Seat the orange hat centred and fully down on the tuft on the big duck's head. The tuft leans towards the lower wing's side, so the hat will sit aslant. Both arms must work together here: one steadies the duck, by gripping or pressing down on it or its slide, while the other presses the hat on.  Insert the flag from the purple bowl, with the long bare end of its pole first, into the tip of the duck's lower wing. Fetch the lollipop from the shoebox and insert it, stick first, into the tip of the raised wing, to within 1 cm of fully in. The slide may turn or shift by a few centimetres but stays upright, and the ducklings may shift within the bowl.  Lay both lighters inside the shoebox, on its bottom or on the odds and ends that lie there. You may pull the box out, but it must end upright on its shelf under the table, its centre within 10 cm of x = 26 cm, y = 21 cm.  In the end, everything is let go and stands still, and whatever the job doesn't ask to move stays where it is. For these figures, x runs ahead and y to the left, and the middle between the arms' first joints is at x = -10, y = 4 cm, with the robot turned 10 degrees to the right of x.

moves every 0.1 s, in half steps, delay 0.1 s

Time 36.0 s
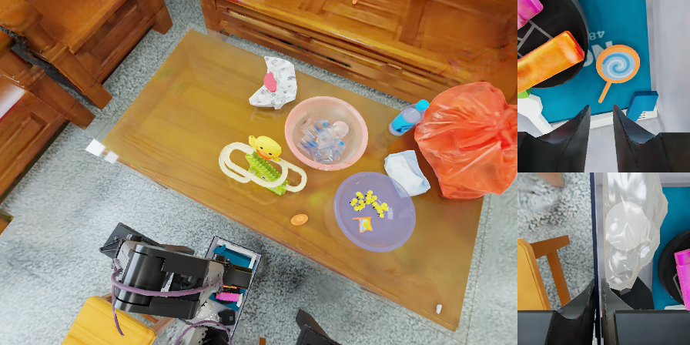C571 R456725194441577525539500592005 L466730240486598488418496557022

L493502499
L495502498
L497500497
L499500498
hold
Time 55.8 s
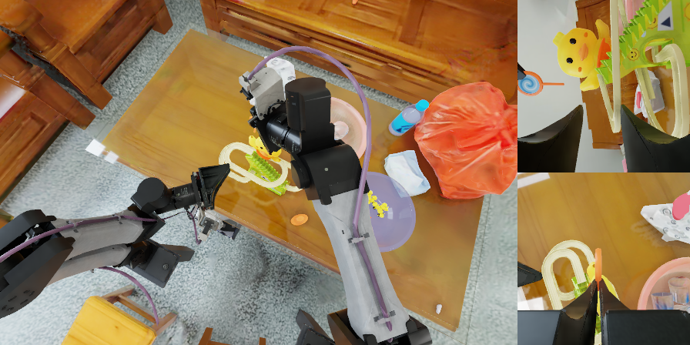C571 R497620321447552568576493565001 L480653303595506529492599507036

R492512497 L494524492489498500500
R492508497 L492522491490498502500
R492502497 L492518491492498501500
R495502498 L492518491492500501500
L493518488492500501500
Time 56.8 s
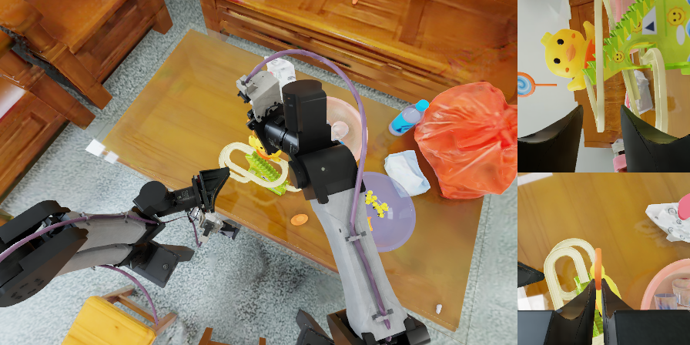C571 R496622320446553566575493566005 L480657302595508530491600502036

hold
R498502501 L514500507500500500493
R497506499499502498496 L528500514497500499493
R497510499 L534498518
R496510500 L536484523
R498510501 L534482522505498496500
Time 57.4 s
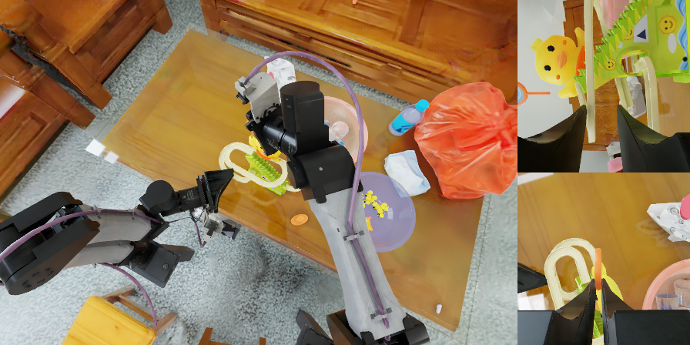C571 R495624320446553565574493567005 L483659303595510529490599500029

R500508500 L533484520
L522484516
R504492498 L515482515
R505490498 L509482511
R505490498 L511482510
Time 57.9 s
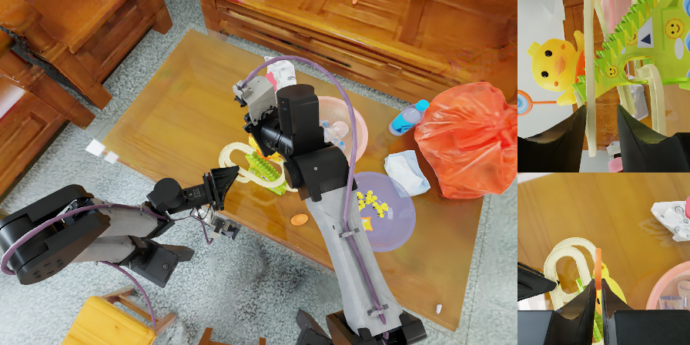C571 R494626320446553565574494567005 L486659304595510530490599500029

R505490498 L511484510
R505490498 L511484510
R504490498 L508488508503500497471
R504490498 L503492503502500499471
R501490497 L503496501500500500489
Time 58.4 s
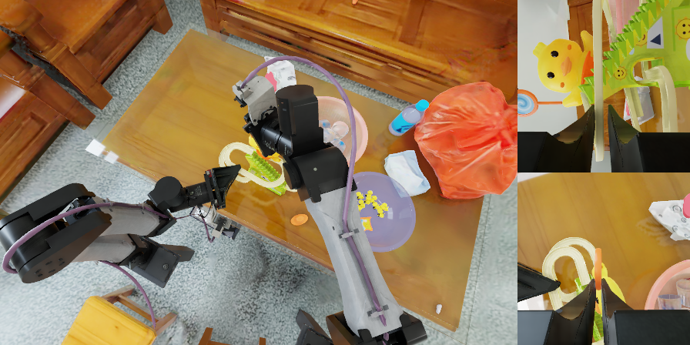C571 R495626321447554566575492566005 L487657306595507530492600502009

R499492498 L500504500499500503494
R499494498 L499504498499502503494
R499496498 L499504498501502502494
R500494500 L497504499
R500496500 L497504499
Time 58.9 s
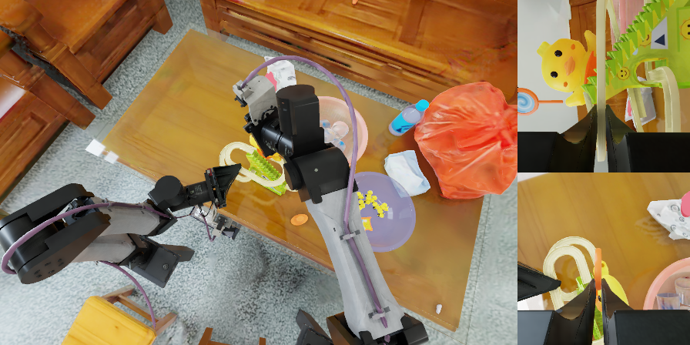C571 R495626320447554566575492566005 L488656306595507530492600501007

R500496500 L497504499
R500496500 L497504499
R500496500 L499504498
R500496500 L498504496
L500504496
L500504496
L498504496
L499504498
L498504496
L498504496
L499504498
R501498502 L499504498
R503498503 L499504498
R508498503500502500496 L499504498
R509498505 L499504498
R509498505 L499504498
R507496506 L499504498
R504498505 L499504498
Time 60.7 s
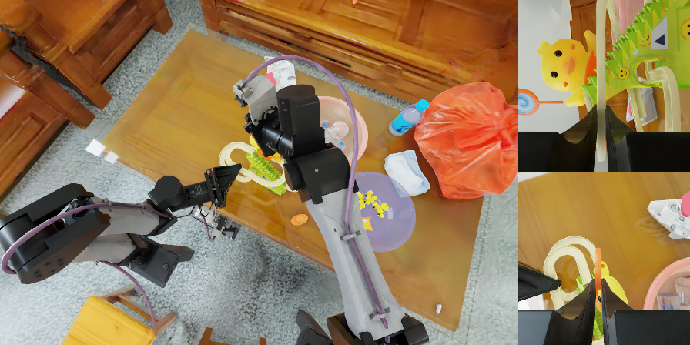C571 R495626320448554566575493566005 L488656306595507530492600502007

R502500505 L499504498
R503504507 L499504498
R503506507 L499504498
R505508507
R504512505
R503514503
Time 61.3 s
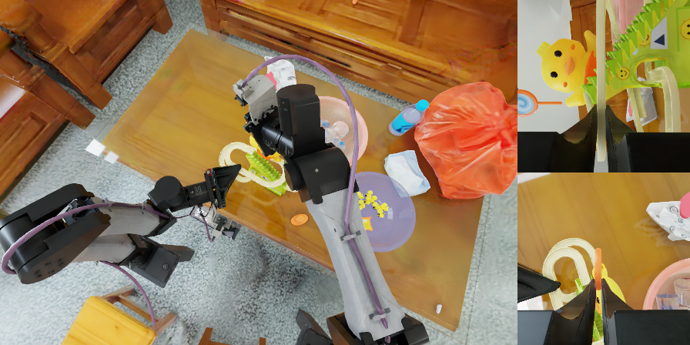C571 R495625320447553566575492566005 L488656305595507530492600502007

R505516502
R504516500
R504516500
R504516500
R505512502
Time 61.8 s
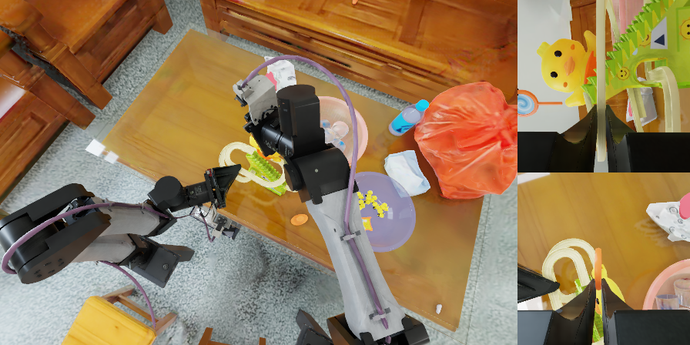C571 R495625321447553567575492566005 L488656305595507530492600502007

R503508503
R503504503
R503504503
R503504503
R503504503
R503504501
R501504502
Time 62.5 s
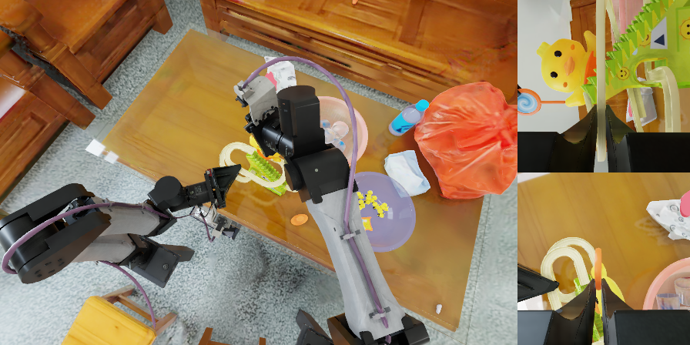C571 R495626321448553567575492565005 L488656305595507530492600502007

R498504501
R498504501
R498504501
R500504500
hold
R500504500
R497506499
R497506497
R494506496
R493502494
R493498494
R496494495
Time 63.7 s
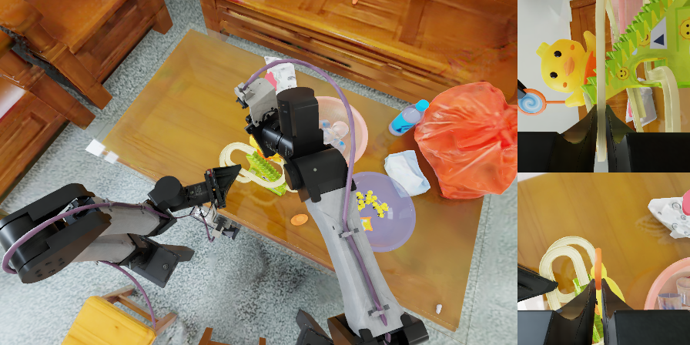C571 R495628321448554566575493566005 L488656305595507529492600502007

R498490495
R496490495
R498490495
R501490497
R501490497
R499492498
R499496498
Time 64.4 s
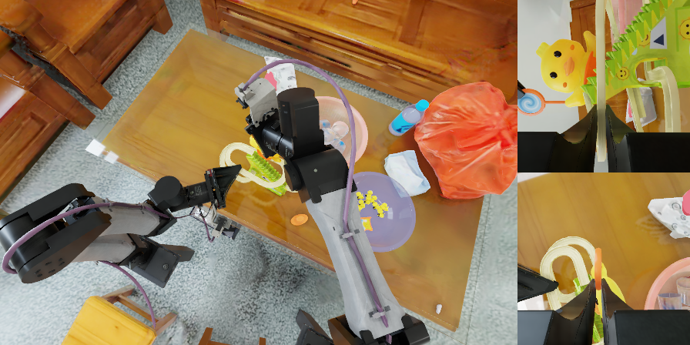C571 R495627321447553566575493566005 L488657305595507529492600502007

hold
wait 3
R498506501
R498510501
R498516501
R499518503
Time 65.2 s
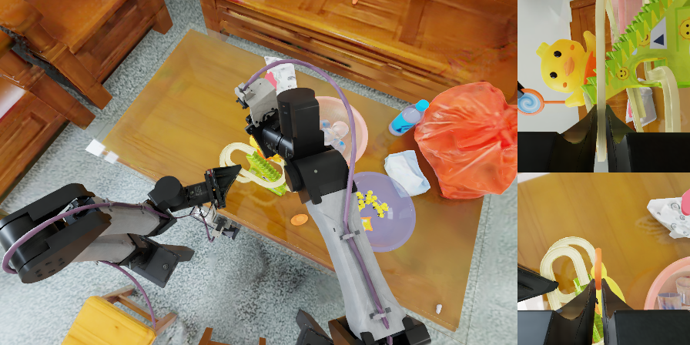C571 R495628320448553567575492565005 L488657305595507529492600502007

R499514503
R498510501
R498506501
R498506501
R500504500
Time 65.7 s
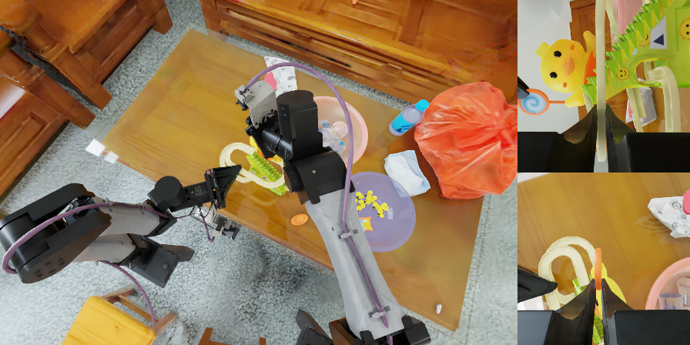C571 R495629321448553567575492565005 L488657305595507529492600502007

R498506501
R500504500
hold
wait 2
R500502500500498500529
R500502500500498500529
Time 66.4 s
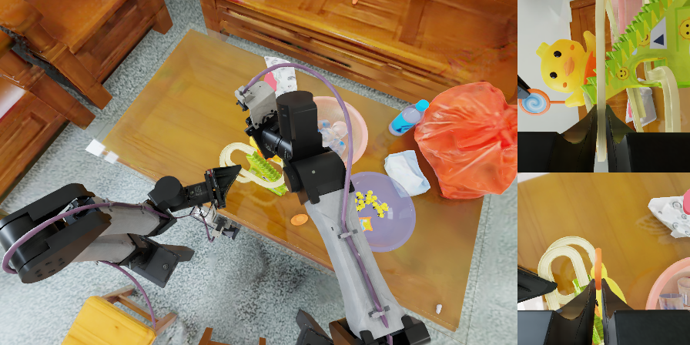C571 R495629321448553567575492565008 L488657305595507529492600502007

R501502502500498500521
hold
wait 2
R506492493
R513486485
R519478474
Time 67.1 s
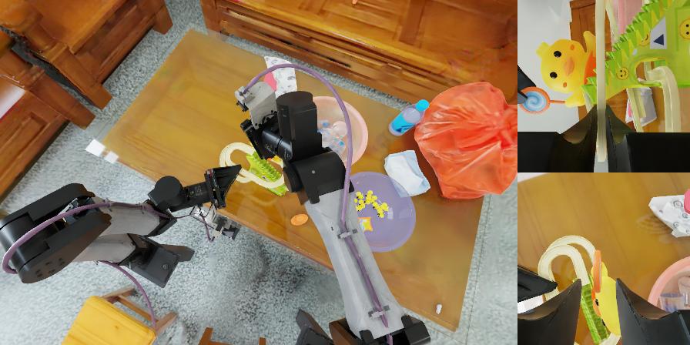C571 R495630320448554566575493565033 L488657305595507529492600502007

R521470469
R534470454501494493500
R549478441499488487500
R559518430493468470500
R558552424492450458500
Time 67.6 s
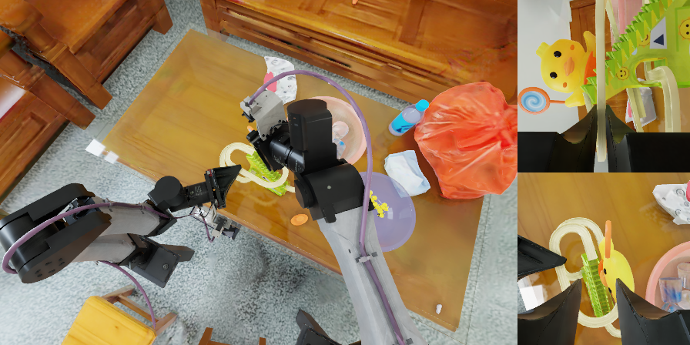C571 R500626310448558562572491569033 L488657305595507529492600502007

R556584423490434448500
R555598426491424445500
R559600430492420447500
R563602435493418449500
R567604438490416448500
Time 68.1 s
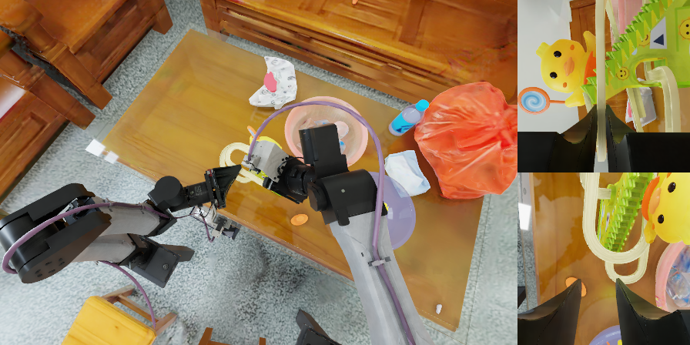C571 R511642292452580534540486590033 L488657305595507529492600502007

R570606441487418447500
R571612449486420447500
R573622453482424449500
R557630466484440459500
R544638476484456470500
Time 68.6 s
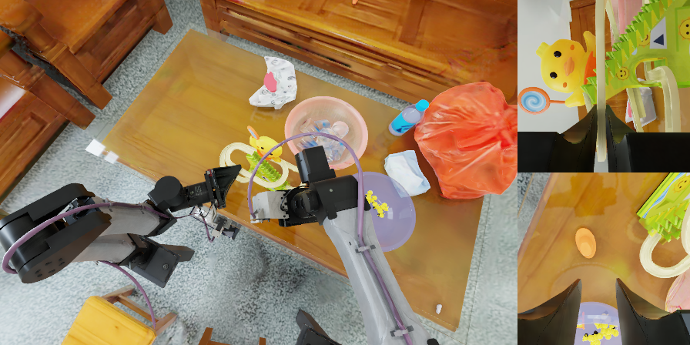C571 R524663277472596503485492599033 L488657305595507529492600502007

R529618487488474479500
R520596491490486487500
R513562494492492491500
R509542492490496493500
R508534492491498495500
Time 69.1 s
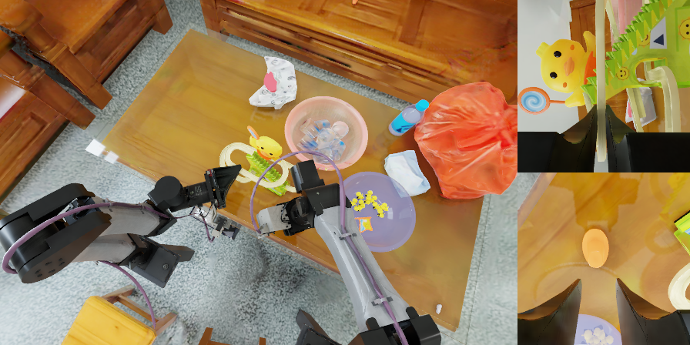C571 R528678276481598498471496596033 L488657305595507529492600502007

R508532492491498495500
R507532490491498495500
R507530490491498495500
R506526493492498497500
R503516497
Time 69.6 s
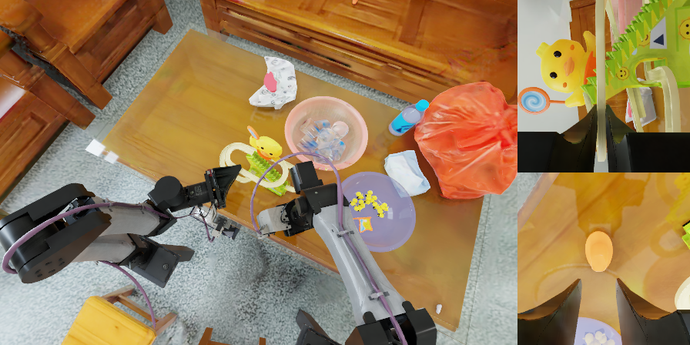C571 R529681275482598495470499596033 L488657305595507529492600502007

R502506499
hold
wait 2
R496514502
R495526502
R496534500
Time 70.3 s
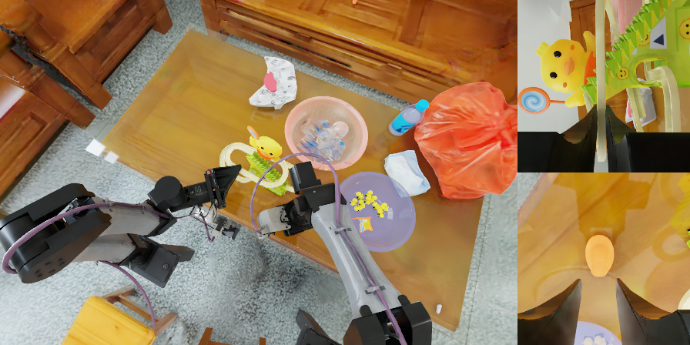C571 R529683275483598495470500595033 L488657305595507529492600502007

R498534496
R497530497
R497528497
R498518496
R498508496
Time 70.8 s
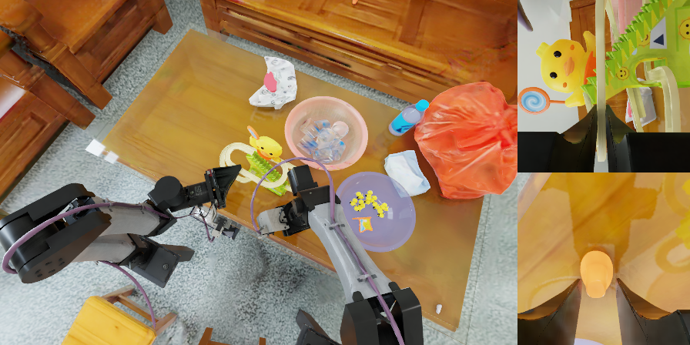C571 R529690275483598494470500595033 L488657305595507529492600502007

hold
hold
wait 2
R497500499500500500467
R497500499500500500467
R497500499500500500482
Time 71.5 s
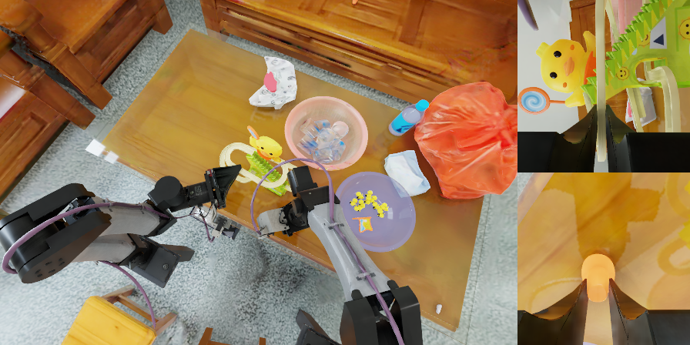C571 R529691275483598494470501595019 L488657305595507529492600502007

R497500499500500500482
R497500499500500500482
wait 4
R497474499
R497448499
R493406514504508509490
R486368543514514518490
R474344579524532535490
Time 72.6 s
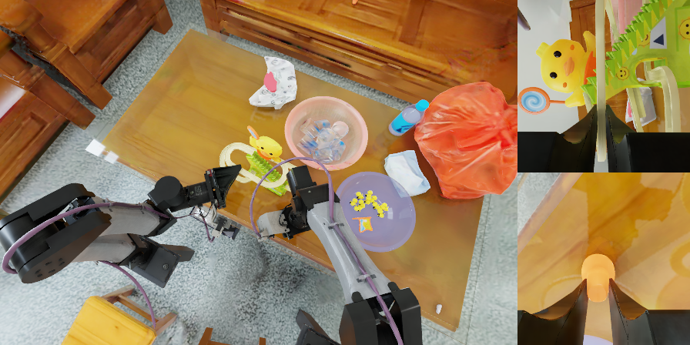C571 R529686272484598487470507595019 L488657305595507529492600502007

R467334593528546549490
R469332599524558559490
R468336591517562564490
R464344588510562568490
R466360581502562569490
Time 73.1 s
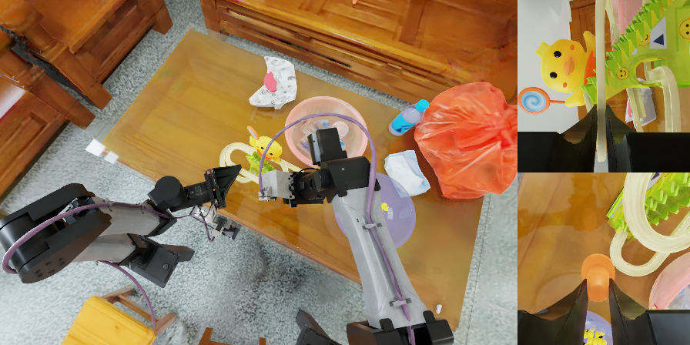C571 R523656290457590512499487599019 L488657305595507529492600502007

R471368578498560569490
R474364575498556569490
R472386565499546562490
R471414552496536554490
R472456532493524538490
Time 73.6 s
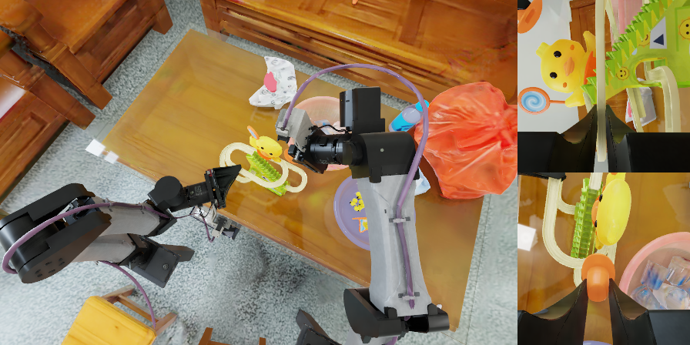C571 R517633308435568534537489592019 L488657305595507529492600502007

R476488519493514525490
R487496506494508516490
R497492493493504510490
R499472492501502508490
R499470494505500507490
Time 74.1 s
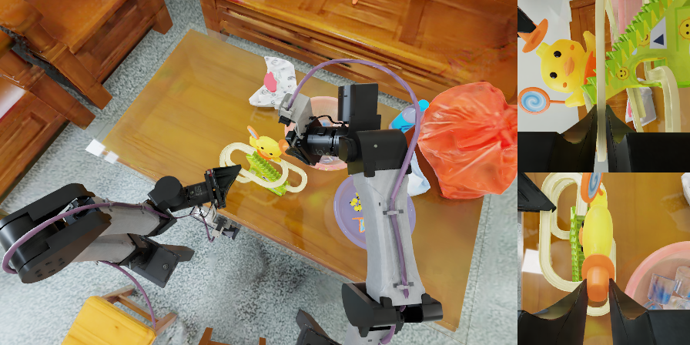C571 R514634312431562537546498589019 L488657305595507529492600502007

R499470494505500507490
R501466493505500507490
R501464493506500504490
R502466495506500504490
R503470497507500501490
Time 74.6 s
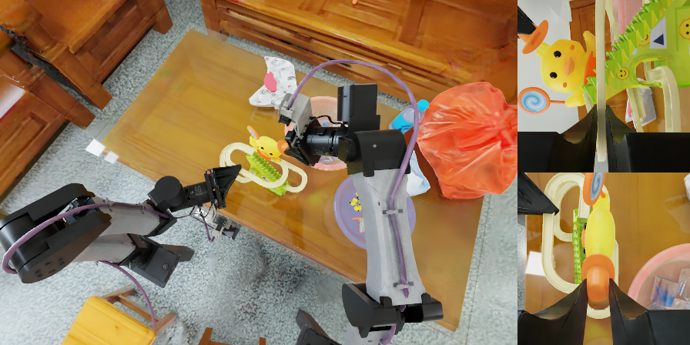C571 R513634312430561536545499589019 L488657305595507529492600502007

R501478497
R502486499
R503494501
hold
hold
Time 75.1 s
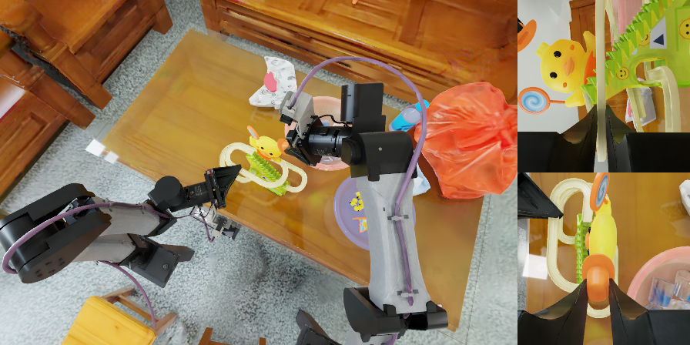C571 R513630311429560538545498589019 L488657305595507529492600502007

R502502504
R502504504
R501506502
R501508502
R501510502
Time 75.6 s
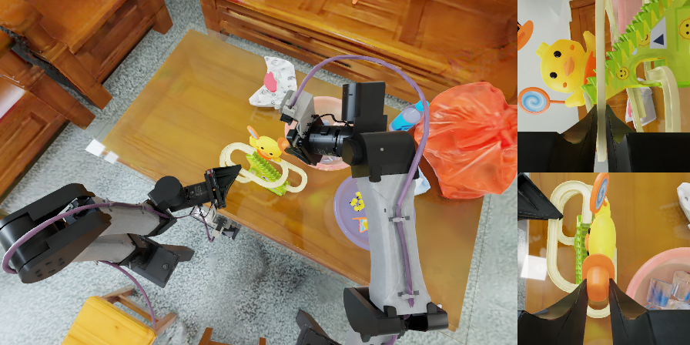C571 R513629311429559538545497589019 L488657305595507529492600502007

R501510502
R501510502
R500514504
R498520505498500501490
R496524506
R495530502495500502490
R496518500
R495516498
R493514499
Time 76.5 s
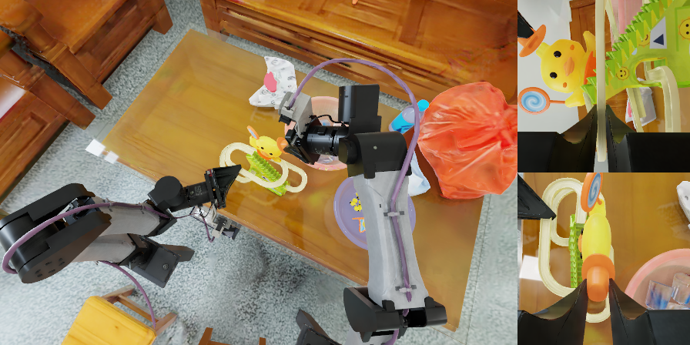C571 R513633313429559539545496589019 L488657305595507529492600502007

R492510497
R495506493
R495500493
R497500493
R497500493
R497500493
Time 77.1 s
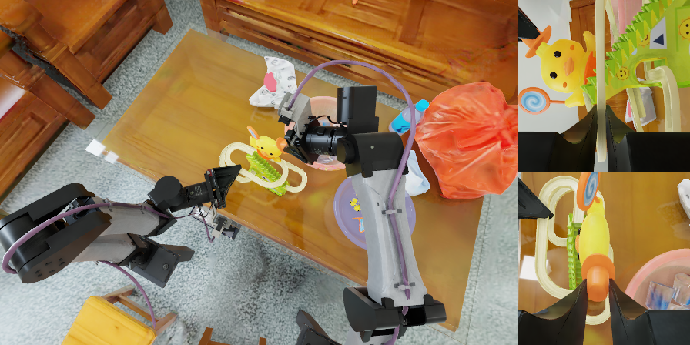C571 R513635314429559538545497589019 L488657305595507529492600502007

R498496495
R498490496
R497490497
R497492497
hold
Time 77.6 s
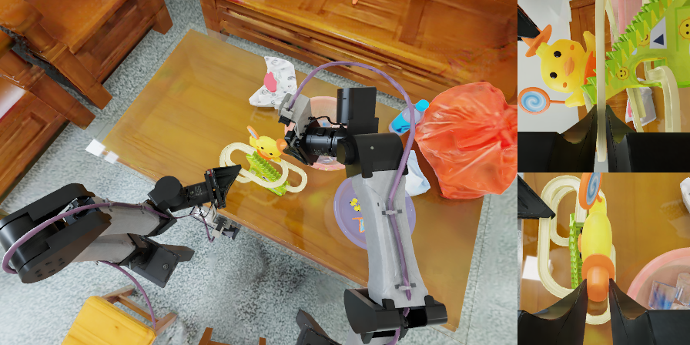C571 R513635313429559538546498589019 L488657305595507529492600502007

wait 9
R496504502
R494502501
R494502501
R494504501
R494504501
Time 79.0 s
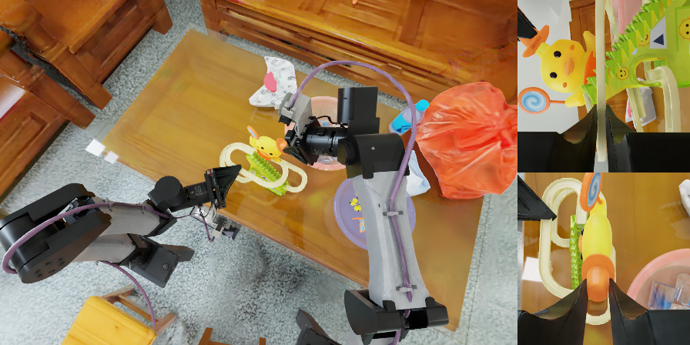C571 R513634313428558538546498589019 L488657305595507529492600502007

R493504499
R493504499
R495504498
hold
hold
hold
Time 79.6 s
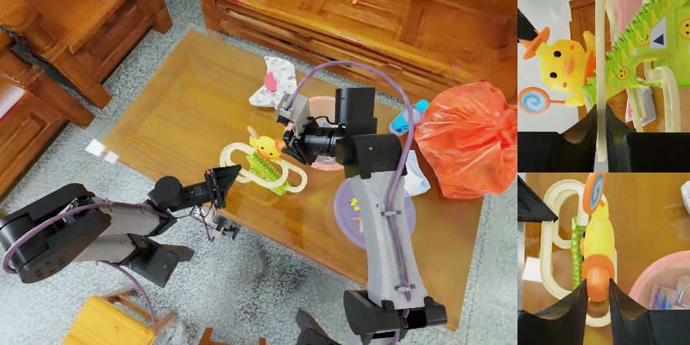C571 R512634313428558538546498589019 L488657305595507529492600502007

hold
hold
R500500500
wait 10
R498500501
R496502500
R496502502
hold
R498502501
R497504503
R495506504
